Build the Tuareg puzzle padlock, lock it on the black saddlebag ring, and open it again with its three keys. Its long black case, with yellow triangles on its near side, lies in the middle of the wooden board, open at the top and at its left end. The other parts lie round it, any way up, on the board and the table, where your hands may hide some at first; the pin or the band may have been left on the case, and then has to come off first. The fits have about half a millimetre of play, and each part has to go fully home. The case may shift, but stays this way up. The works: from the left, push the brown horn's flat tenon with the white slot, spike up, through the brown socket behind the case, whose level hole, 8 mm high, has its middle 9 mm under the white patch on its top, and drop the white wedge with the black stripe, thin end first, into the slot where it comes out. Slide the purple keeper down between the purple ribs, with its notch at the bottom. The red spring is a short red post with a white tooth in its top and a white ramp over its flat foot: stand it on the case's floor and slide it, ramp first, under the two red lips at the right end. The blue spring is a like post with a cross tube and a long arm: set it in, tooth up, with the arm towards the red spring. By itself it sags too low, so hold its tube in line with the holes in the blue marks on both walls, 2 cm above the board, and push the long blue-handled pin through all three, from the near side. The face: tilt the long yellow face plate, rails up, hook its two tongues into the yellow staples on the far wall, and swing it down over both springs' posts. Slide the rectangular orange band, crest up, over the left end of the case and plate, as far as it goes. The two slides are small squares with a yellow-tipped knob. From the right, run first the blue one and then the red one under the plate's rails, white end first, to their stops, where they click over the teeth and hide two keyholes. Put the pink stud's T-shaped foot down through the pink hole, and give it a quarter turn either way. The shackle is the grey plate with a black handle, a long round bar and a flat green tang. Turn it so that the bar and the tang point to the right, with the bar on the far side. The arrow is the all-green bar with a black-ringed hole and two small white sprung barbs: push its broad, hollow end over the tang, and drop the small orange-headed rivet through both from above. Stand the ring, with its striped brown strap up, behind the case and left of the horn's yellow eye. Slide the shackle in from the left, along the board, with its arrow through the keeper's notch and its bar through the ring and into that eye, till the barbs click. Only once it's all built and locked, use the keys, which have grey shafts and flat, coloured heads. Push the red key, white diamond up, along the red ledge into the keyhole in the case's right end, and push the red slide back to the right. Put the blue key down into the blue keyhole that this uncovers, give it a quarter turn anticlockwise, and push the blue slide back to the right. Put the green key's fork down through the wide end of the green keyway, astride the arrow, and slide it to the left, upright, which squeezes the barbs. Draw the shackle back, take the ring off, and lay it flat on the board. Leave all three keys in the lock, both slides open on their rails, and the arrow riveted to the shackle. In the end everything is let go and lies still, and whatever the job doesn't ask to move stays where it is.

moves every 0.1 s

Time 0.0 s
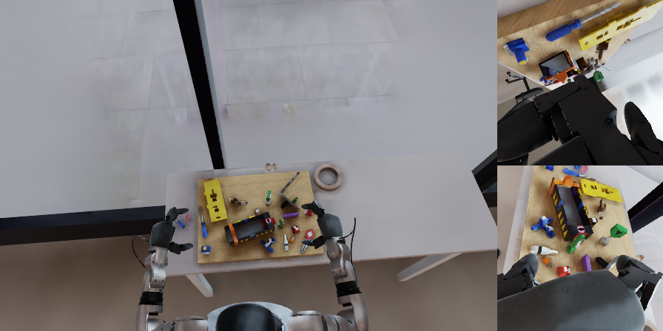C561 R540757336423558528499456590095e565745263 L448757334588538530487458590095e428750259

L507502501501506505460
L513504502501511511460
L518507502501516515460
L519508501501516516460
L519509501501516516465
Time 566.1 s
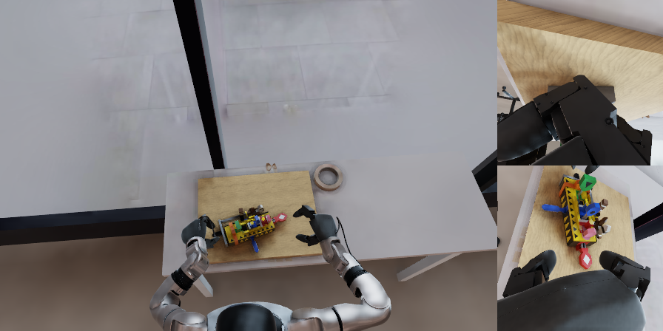C561 R535756334425562525488451587055e573723271 L466776335567572521470500595031e436750277

R510500499497506504500
R510501498496507504500
R511502498496507504500
R509502498497505503500
R506501498498503501500
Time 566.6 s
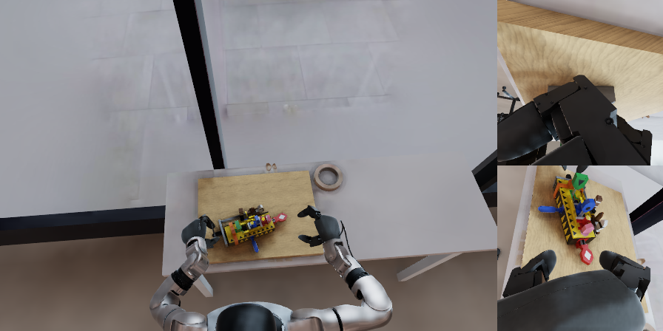C561 R538757334424559527498455589055e574723269 L466776335567572521470500595031e436750277

R505500499
R504501498
R503501498
R503501498
hold
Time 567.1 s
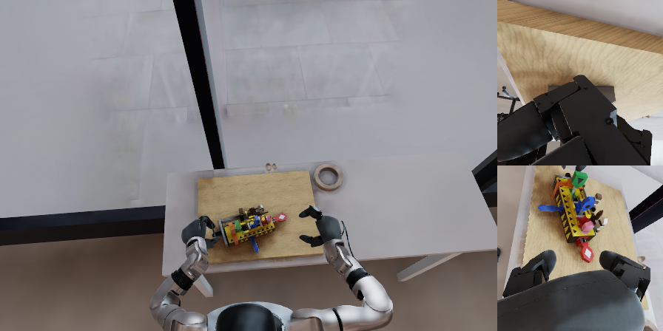C561 R539757334424559528499456590055e574723269 L466776335567572521470500595031e436750277

hold
hold
hold
L502505501
L504510502
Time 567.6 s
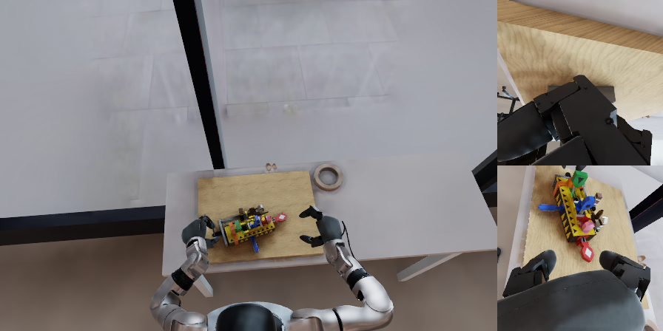C561 R539757334424559528499456590055e574722269 L466776336567571521470500595031e436750277

L504514503
L504514502
L503513500
L502509499
L502509499
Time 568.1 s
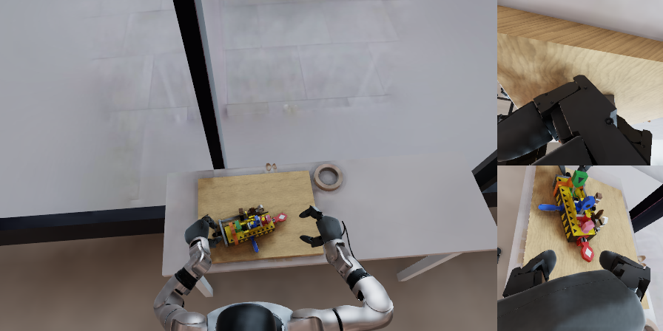C561 R539757334424559528499456590055e574722269 L468780337566572522470499595031e438752277

L503509499
L504510499
L503509498499500499487
L502508498499500499487
L501505498499500499474
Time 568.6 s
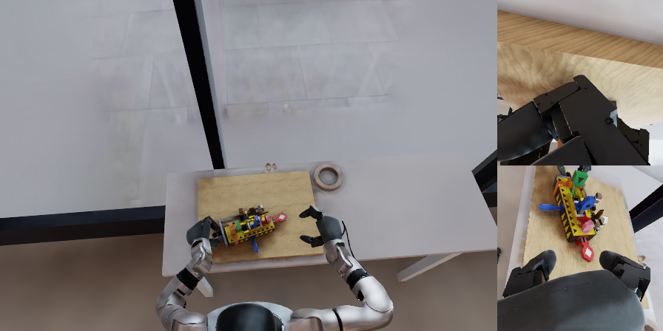C561 R539757334424559528499456590055e574722269 L468783337567571521470500595019e439752277

L501503499500500500479
L501503499500500500489
L501502499500500500489
L501502498499500500489
L501502498
L501502498
L501502499
L501502499
L500502499
L499502498
L498501498
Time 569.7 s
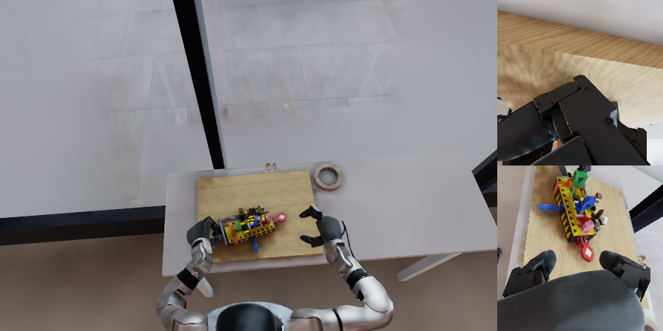C561 R539757334424559528499456590055e574722269 L469783337567571522470499595015e439753277

L497501498
L496500497
L496500498
L497500498
L498500499
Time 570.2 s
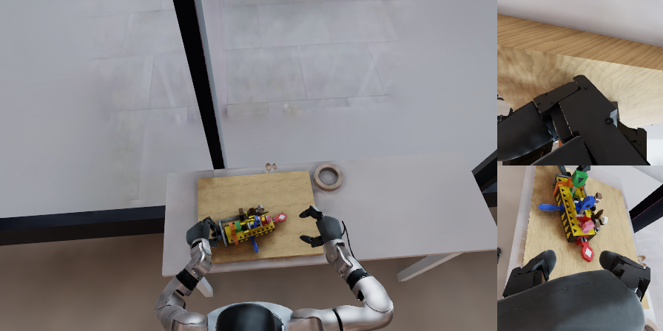C561 R539757334424559528499456590055e574722269 L468783336567571521470499595015e439752276

L498500499
L498501499
L498500499
hold
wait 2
L499500499
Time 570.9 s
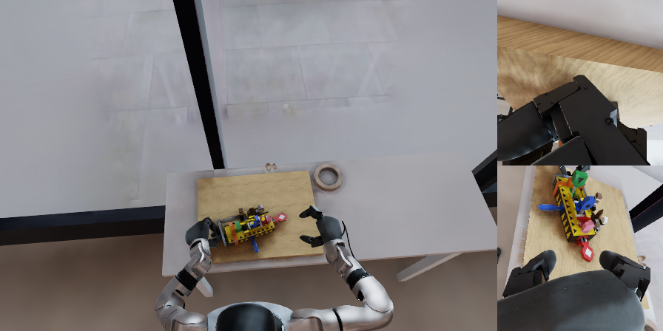C561 R539757334424559528499456590055e574722269 L468783336567571521470500595015e438752276

L497500499
L496500499
L496500499
hold
hold
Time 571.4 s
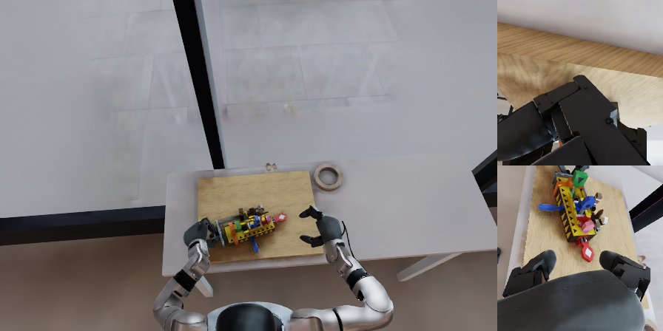C561 R539757334424559528499456590055e574722269 L466783336567571521469500595015e437752275

hold
hold
L496500499
L493499498
L491499498501500499490
L495499499
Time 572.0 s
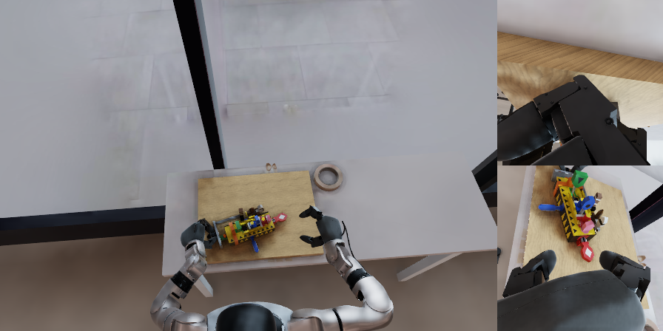C561 R539757334424559528499456590055e574722269 L464783335567571521469500595015e436752274

L495499499
L494499499
L493499498
L494499498
L497499499
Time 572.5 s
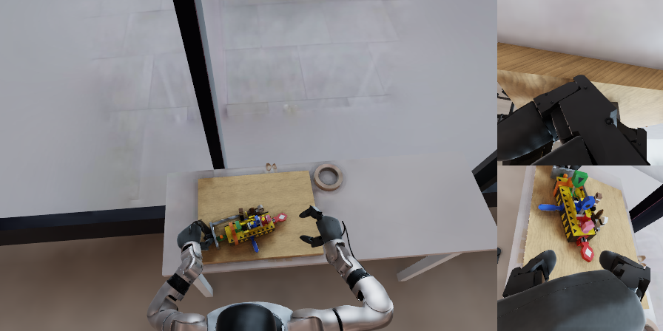C561 R539757334424559528499456590055e574722269 L461783334567571521469500595015e434751272

hold
hold
hold
L496499500
L492499499
L491498498
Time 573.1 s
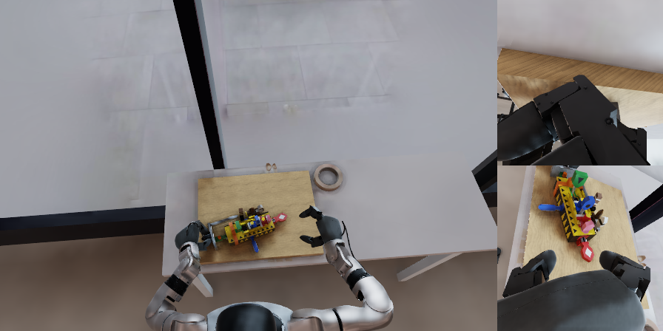C561 R539757334424559528499456590055e574722269 L459783333567571521469500595015e433751271

L495498499
L496498500
L495499500
L493499499
L493499499
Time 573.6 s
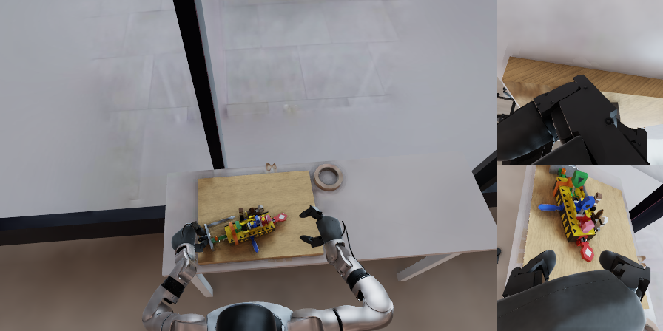C561 R539757334424559528499456590055e574722269 L456783332567571521469500595015e431750269

L495498500
L498498501
hold
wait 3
L500499501501500500518
L500499501500500500518
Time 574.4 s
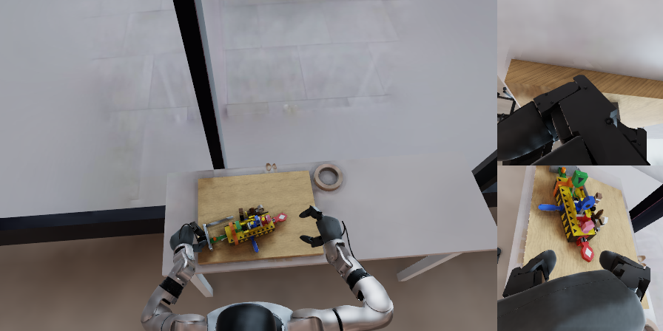C561 R539757334424559528499456590055e574722269 L456783332568571521469500595016e431750269

L500499500500500500514
L500501500500500500509
L500501499500500500507
L500501500500500500506
L500501499499500500505
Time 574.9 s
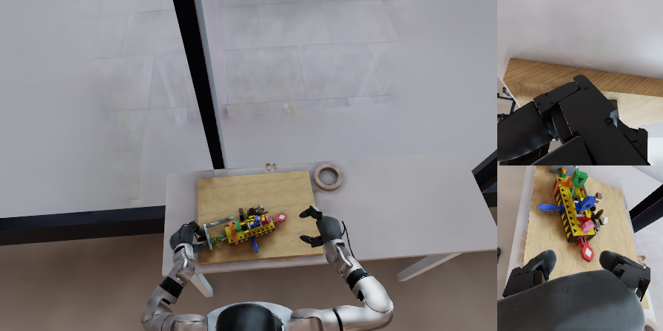C561 R539757334424559528499456590055e574722269 L455783333568570522469500595022e430749269

L500501499499500500505
L500501499500500500505
L500500500500500500505
L500500500500500500505
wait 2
L497488499
L493476498
L506473506501504496500
L521476516501508492500
L523484517501508491500
